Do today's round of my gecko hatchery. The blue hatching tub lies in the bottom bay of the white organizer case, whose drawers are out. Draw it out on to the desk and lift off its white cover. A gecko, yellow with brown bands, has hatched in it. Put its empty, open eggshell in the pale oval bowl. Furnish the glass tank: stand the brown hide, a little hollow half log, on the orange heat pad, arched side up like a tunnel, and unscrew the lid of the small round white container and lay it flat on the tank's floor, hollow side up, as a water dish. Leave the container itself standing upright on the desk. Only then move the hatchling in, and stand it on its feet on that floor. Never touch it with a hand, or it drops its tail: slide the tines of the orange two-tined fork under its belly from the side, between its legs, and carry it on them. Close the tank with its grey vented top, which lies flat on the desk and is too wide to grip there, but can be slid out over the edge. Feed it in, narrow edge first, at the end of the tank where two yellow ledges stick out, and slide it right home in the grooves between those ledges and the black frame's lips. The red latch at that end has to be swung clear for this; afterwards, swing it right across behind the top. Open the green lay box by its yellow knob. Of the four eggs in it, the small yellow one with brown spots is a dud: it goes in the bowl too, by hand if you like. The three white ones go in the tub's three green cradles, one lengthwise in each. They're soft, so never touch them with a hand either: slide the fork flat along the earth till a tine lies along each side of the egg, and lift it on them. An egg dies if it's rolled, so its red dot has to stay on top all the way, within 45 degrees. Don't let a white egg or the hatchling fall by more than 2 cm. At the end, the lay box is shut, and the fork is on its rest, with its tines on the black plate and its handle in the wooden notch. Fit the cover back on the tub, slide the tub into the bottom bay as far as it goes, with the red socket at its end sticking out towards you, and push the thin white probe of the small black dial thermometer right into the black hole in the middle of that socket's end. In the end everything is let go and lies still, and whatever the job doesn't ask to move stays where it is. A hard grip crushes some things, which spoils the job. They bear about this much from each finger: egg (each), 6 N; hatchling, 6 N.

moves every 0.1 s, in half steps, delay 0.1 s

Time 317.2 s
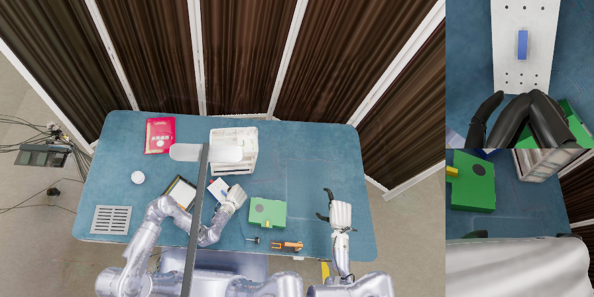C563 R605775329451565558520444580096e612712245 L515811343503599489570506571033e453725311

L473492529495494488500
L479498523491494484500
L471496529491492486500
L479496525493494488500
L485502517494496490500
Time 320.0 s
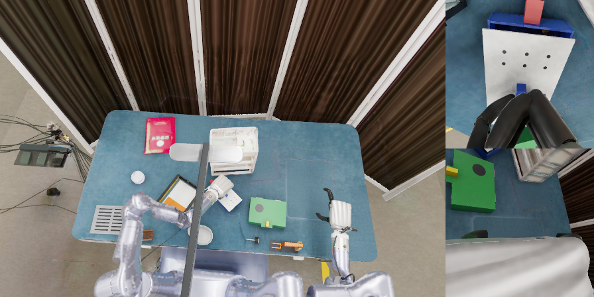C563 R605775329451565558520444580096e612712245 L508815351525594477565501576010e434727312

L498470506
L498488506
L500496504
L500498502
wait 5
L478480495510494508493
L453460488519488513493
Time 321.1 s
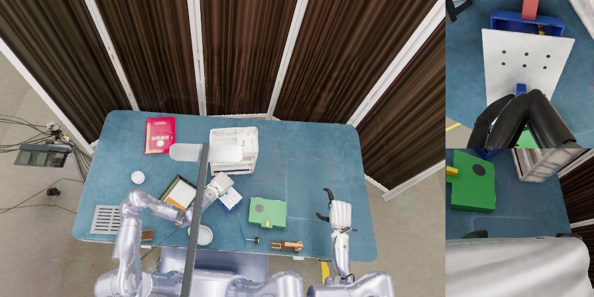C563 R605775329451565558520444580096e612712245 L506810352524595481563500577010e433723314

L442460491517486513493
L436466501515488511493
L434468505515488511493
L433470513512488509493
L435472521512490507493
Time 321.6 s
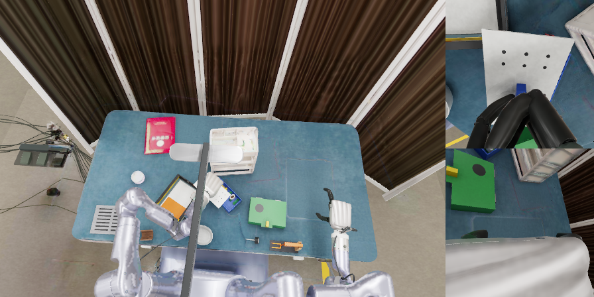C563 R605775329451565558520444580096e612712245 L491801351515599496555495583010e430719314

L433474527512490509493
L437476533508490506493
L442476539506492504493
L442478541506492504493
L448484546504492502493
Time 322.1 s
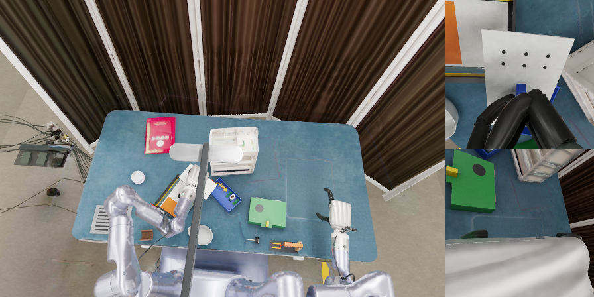C563 R605775329451565558520444580096e612712245 L475794360510599506549490587010e423714314

L450488552502494500493
L451488558502494500493
L468492536
L476504537498498498493
L476518551496498494493
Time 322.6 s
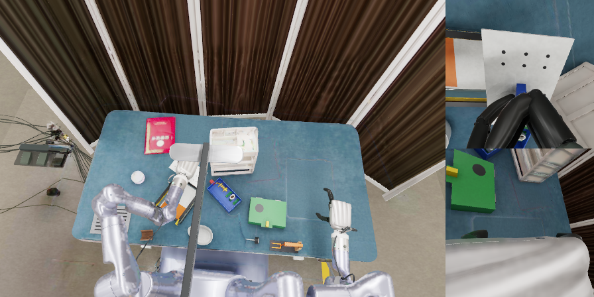C563 R605775329451565558520444580096e612712245 L467793371511599506546490588010e417710313

L465516566496496494493
L478536551492498492493
L488554543490500490493
L495566532485502489493
L503570518483502489493
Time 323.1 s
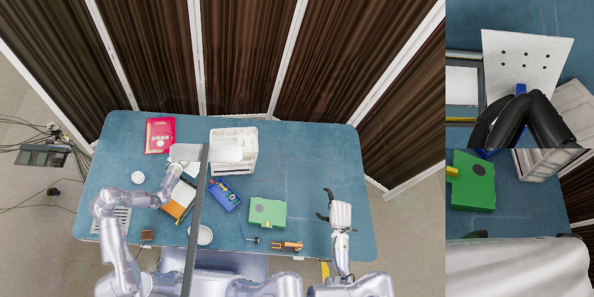C563 R605775329451565558520444580096e612712245 L462802385519598499544492590010e415714312

L506568508486502491493
L510564500488502491493
L508552500490502492493
L508542498490502494493
L508534496492502494493
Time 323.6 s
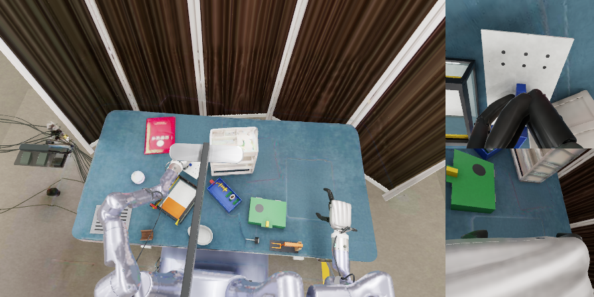C563 R605775329451565558520444580096e612712245 L464815387526596490545497589010e417724310

L506528494494502496493
L504524494
L506520496496500496493
L506520496496500496493
L502520494496502498493
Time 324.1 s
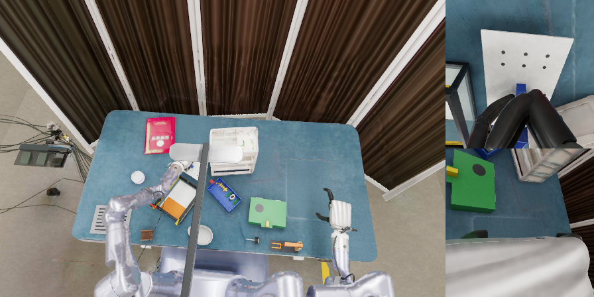C563 R605775329451565558520444580096e612712245 L465820387529595486545499589010e418729309

L504518494496502498493
L502516496496500498493
L502510496
L500506496
L500504496
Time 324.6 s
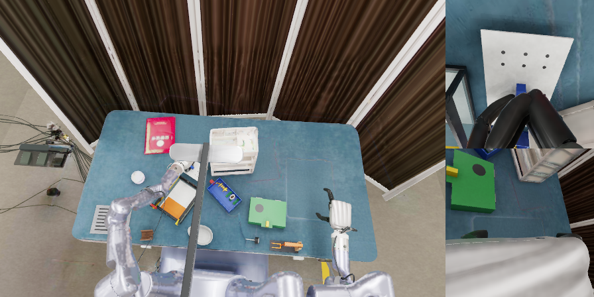C563 R605775329451565558520444580096e612712245 L465822387530594484546500589010e419731308

L500504496
L500504498
L500504498
hold
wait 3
R480498505492488492460 L500514498
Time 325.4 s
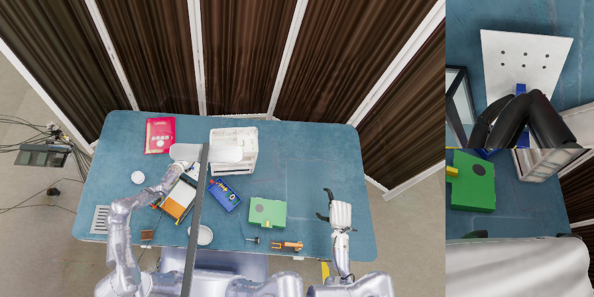C563 R605775329451565558520444580096e612711246 L465822387530594484546500589010e419732307

R462496510483476487460 L498526498502502500493
R447506514485476487466 L500526496
R439522515487480489482 L500518496
R435530513488482493494 L500510498
R437528515490484492500 L500506498500500500518
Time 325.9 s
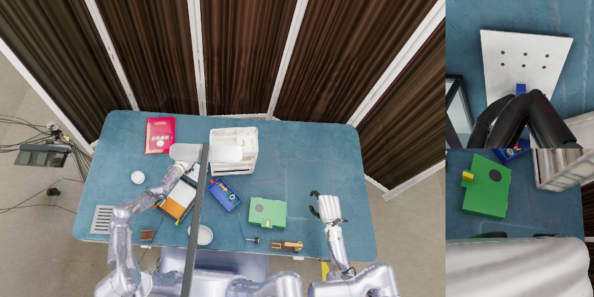C563 R592778332450577540499453588036e612706251 L465827386530594485547500588010e420737305

R437530515492486494500 L500504498500500500518
R435534515492488496500 L500500500500500500510
R460522510494494498500
R460518510496492498500 L500490502
R447526514494490494500 L500480502
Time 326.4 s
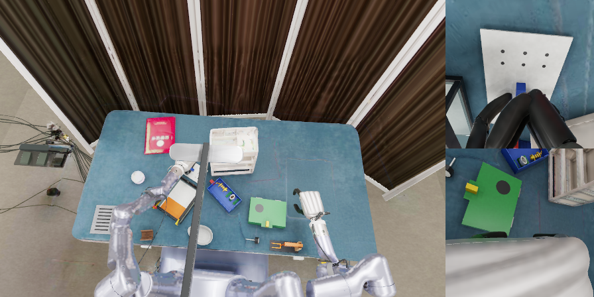C563 R580784335451581531489459590036e611709257 L465827386530594484547500588019e419737305

R431530517492488494500 L500470504
R459516512496494498500 L498480504
R460518510496494498500 L498480504
R447528512494490496500 L500478502
R429530515492488496500 L500472504
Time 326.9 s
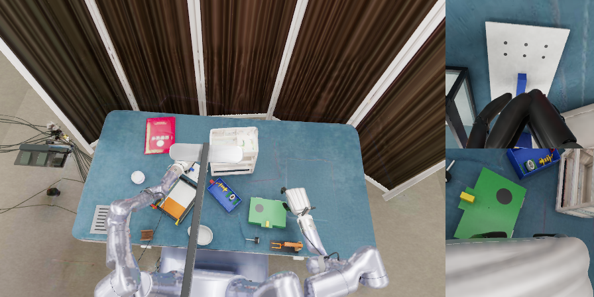C563 R566791338452585522479465591036e609713263 L465822386530594484547500588019e418732307

R458516510496494498500 L498480506
R458516510496492500500 L498490504
R447526514494490494500
R431528515492488494500
R456516508494494500500
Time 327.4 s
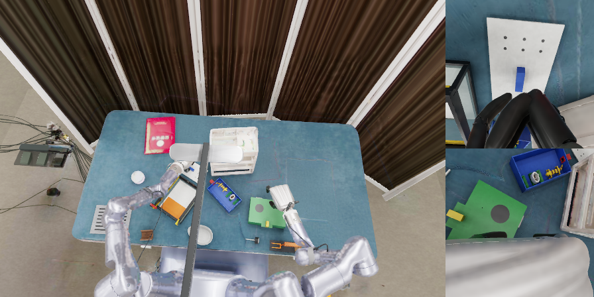C563 R553797342455588513470471591036e606717271 L465820386530594484547500588019e417729308

R458516510494494498500
R447526514494490494500
R429528515492486496500
R433528515492488494500
R433526517492488492500
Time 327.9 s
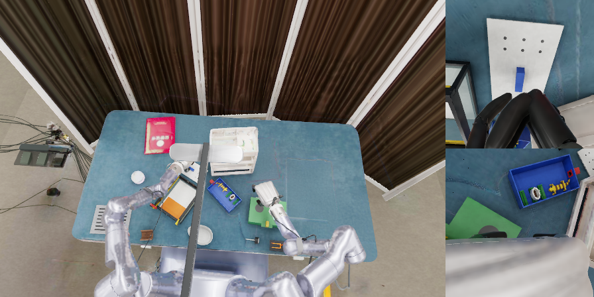C563 R540803345459591504461478589036e600721280 L465820386530594484547500588019e417729308

R431528515490486494500
R456516508494492498500
R460518508494490496500
R455524512492488492500
R448522510492486492500
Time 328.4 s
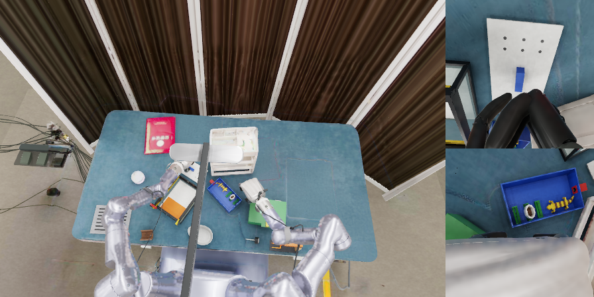C563 R527810348464593494451487586036e592722289 L465820386530594485547500588019e417729308

R458518508494490496500
R474512505496494498500
R480512501496492496500
R482514503494490494500
R482514503494490496500
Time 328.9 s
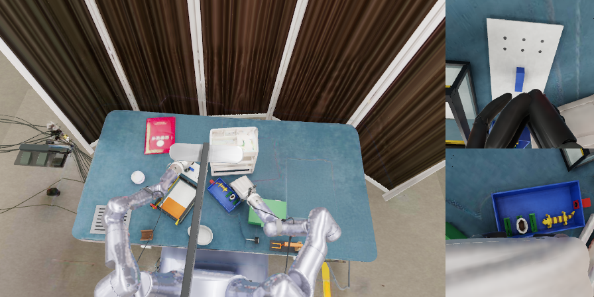C563 R520813350468594487444493583036e586722294 L465820386530594485547500588019e417729308

R486514501496494496500
R488512501496494496500
R488510499494494498500
R490510500496494496500
R488510501496494496500
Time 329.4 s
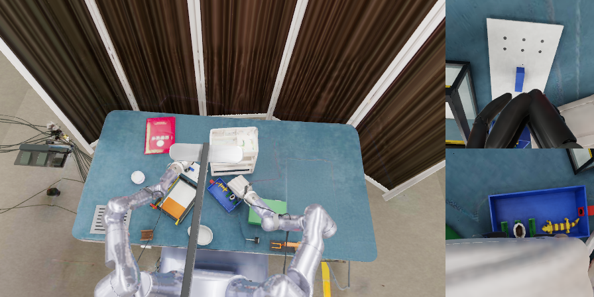C563 R518816350472594481440498580036e583721297 L465820386530594485547500588019e417729308

R492506500
R496502498
hold
hold
R498522496
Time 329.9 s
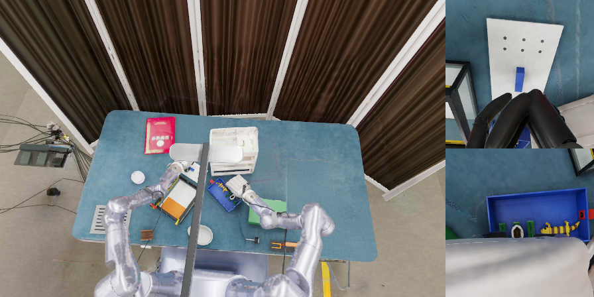C563 R517817350473594480439500579036e581722297 L465820386530594485547500588019e417729308

R500544496
R502542494
R500530494
R500516498498500500495
R500506498498500500495
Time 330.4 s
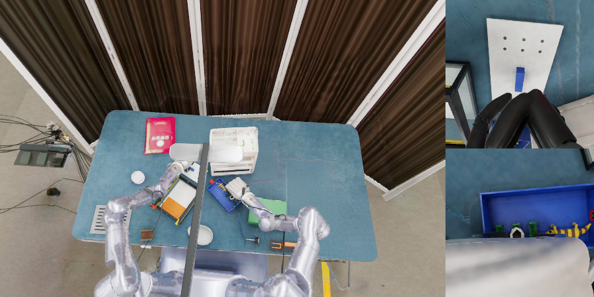C563 R517825350473594479439500579035e580728296 L465820386530594485547500588019e417729308

R500500500500500500493
R500500500500500500493
R500500500500500500493
R500500500500500500493
R500500500500500500493
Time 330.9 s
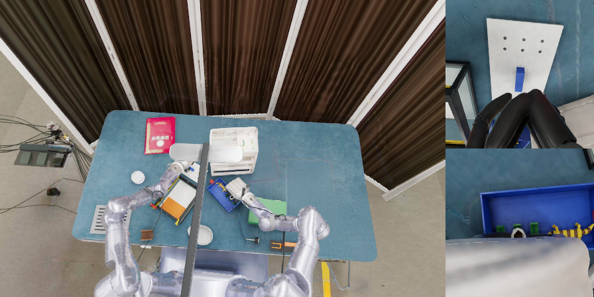C563 R517825350473594479439500579020e580728296 L465820386530594485547500588019e417729308

R500500500500500500493
R500500500500500500495
R500500500500500500495
R500500500500500500495
R500482500500500500507
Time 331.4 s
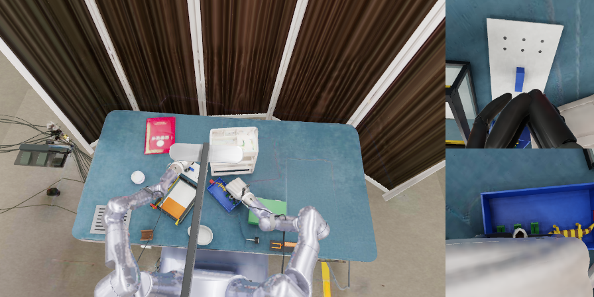C563 R517825350473594479439500579018e580726297 L465820386530594485547500588019e417729308

R498464502
R502454506
R502456504
R502474504
R504492504
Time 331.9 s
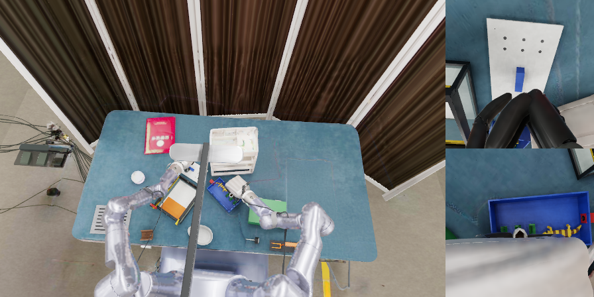C563 R516816350473594479439500579018e582720298 L465820386530594485547500588020e417729308

hold
hold
R489476484500488500500
R479452469500476500500
R466458458502474500500
R462478450502478498500
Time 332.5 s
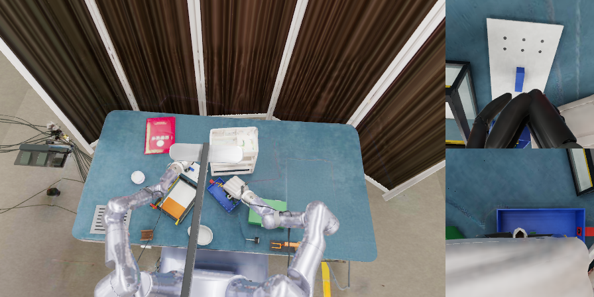C563 R512809344476594476429500571018e583715298 L465820386530594485547500588020e417729308

R457488442500480498500
R477490469500488500500
R477494469500490500500
R466496456500488500500
R453496442498484500500
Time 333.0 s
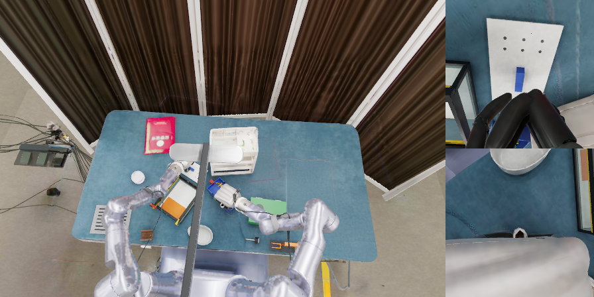C563 R503807332480594473420500560018e581712299 L465820386530594485547500588020e417729308

R470498463500490500500
R470498461500490500500
R462500452500486500500
R451500438498482502500
R472500463500490500500
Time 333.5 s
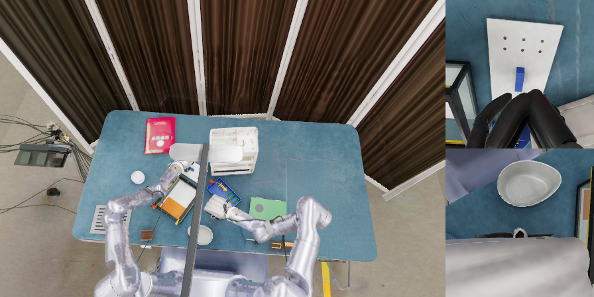C563 R494807320484594470413500549018e575713302 L465820386530594485547500588020e417729308

R472504463500488500500
R466506458500486500500
R462506450498484500500
R470506461498488500500
R483504479500492500500
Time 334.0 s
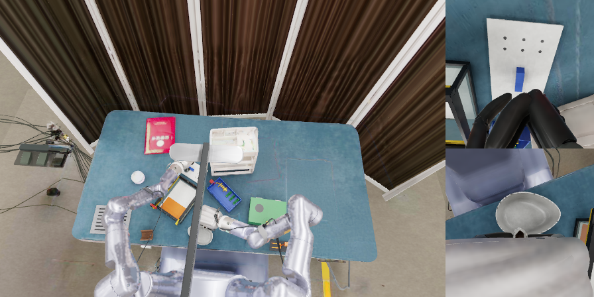C563 R486808310487594468408501539018e570715304 L465820386530594485547500588020e417729308

R489512484500492500500
R489518486500490500500
R489518484498490500500
R491514488500492500500
R494512490
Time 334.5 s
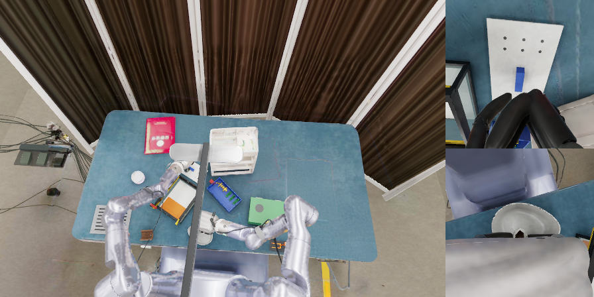C563 R483811307490594468405501532018e568718304 L465820386530594485547500588020e417729308

R494512490498494500500
R494512492498494500500
R494510492500494500500
R496508492
R498504496
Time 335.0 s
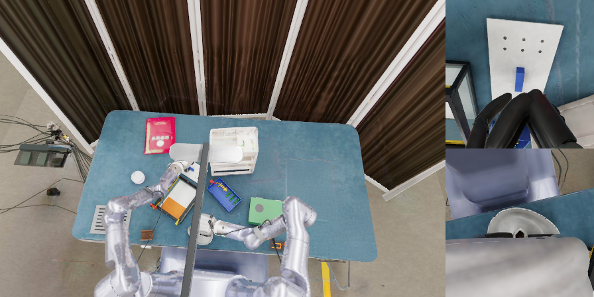C563 R482813305491594467404501528018e568721304 L465820386530594485547500588020e417729308

hold
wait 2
R500522498
R500542498500504500500
R502544494
R500538496
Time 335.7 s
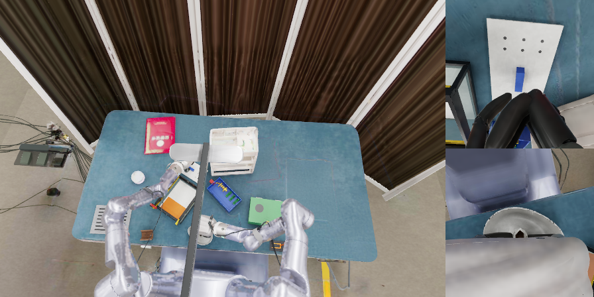C563 R482820304491594467404501529018e567725303 L465820386530594485547500588020e417729308

R500526500
R502518496
R500508498500498500518
R502504498500498500518
R500502498500500500509
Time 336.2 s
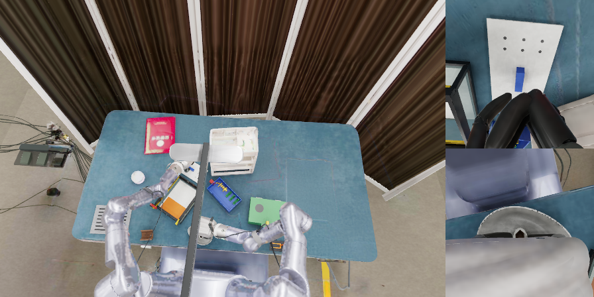C563 R482824304491594467404501529025e567730302 L465820386530594485547500588020e417729308

R500502500500500500505
hold
hold
R500472500
R498444502
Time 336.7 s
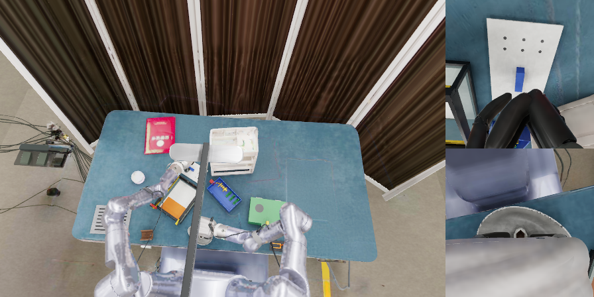C563 R482822303491594466404501528027e567727302 L465820386530594485547500588020e417729308

R496432510502504500540
R500434508502506500540
R502448506500520498540
R505458512502534496531
R513470511500538496517
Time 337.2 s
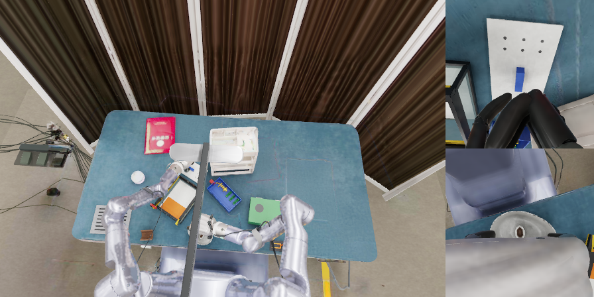C563 R482807305488594469409502542085e564717306 L465820386530594485547500588020e417729308

R515474513498538496507
R515478519498538496500
R517480521500536496500
R521484521500536496500
R523486523500536496500
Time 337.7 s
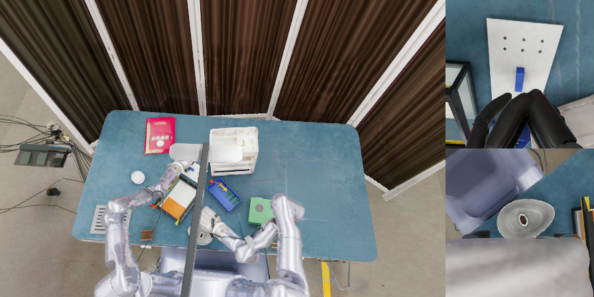C563 R487802309481594473429506570089e557719307 L465820386530594485547500588020e417729308

R525490527500538496500
R525492529500538496500
R527494529500536498500
R527496531500536498500
R529500531500538496500
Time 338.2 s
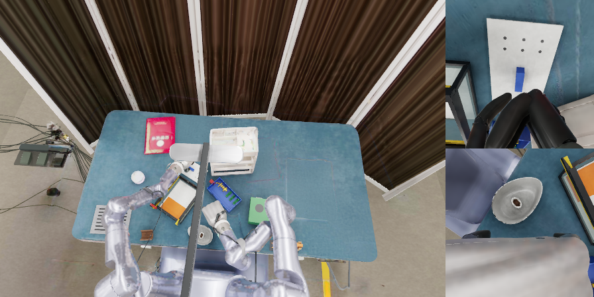C563 R495800317476595480456508590089e552724306 L465820386530594485547500588020e417729308

R529502531498538496500
R529502531498536496500
R532502533500538496500
R529506531500538496500
R529508531500536498500
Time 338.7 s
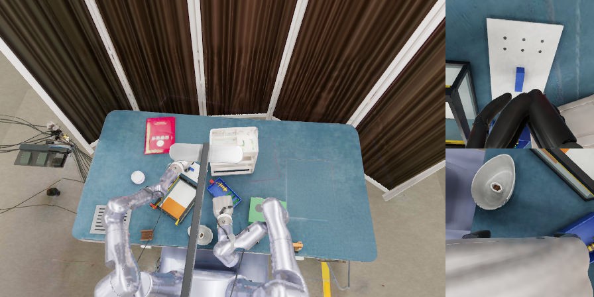C563 R503801325474596488490510599089e548728305 L465820386530594485547500588020e417729308

R527510531500536498500
R529512529500538496500
R527512527498536496500
R525514527498536496500e472498499
R523516525500536496500e466494500
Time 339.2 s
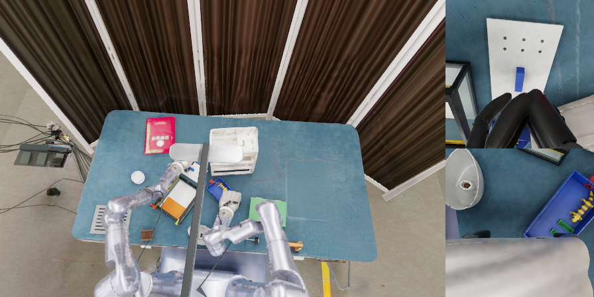C563 R511805334474597496525510596089e543732303 L465820386530594485547500588020e417729308

R519518521500534496500
R515522519498536498500
R513526517498536498500
R509526514500532498500
R506524508500528498500e453496490
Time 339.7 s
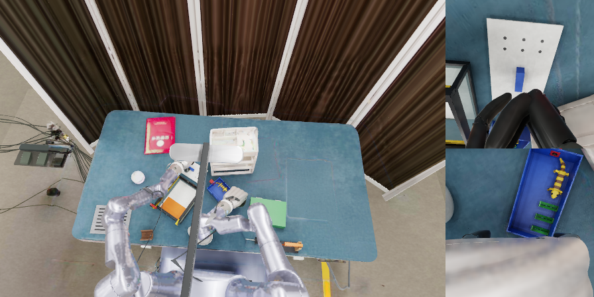C563 R517811339478597504555509583089e535734301 L465820386530594485547500588020e417729308

R502520506498522498500e458490492
R500514504498516498500
R498514502500512498500
R498514500500512498500
R496514500500512500500
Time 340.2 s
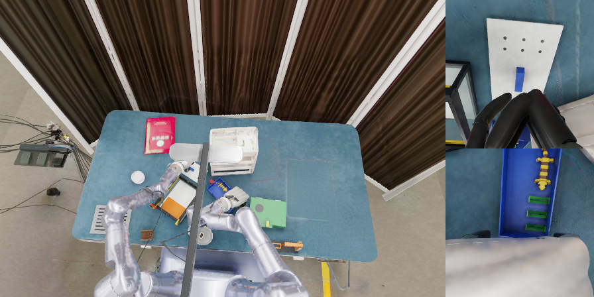C563 R518815340480598507568509572089e526734298 L465820386530594485547500588020e417729308

R496514500500512500500
R496512500500508500500e469494487
R496506500e482490495
hold
R500494506
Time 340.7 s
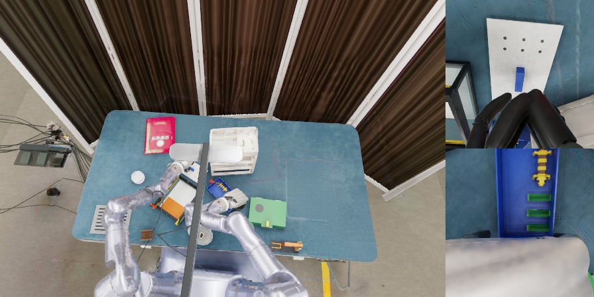C563 R517818339481598507572509568089e521734296 L465820386530594485547500588020e417729308

R498496504
R498496504
hold
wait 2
R502510502
R504522504500502500500
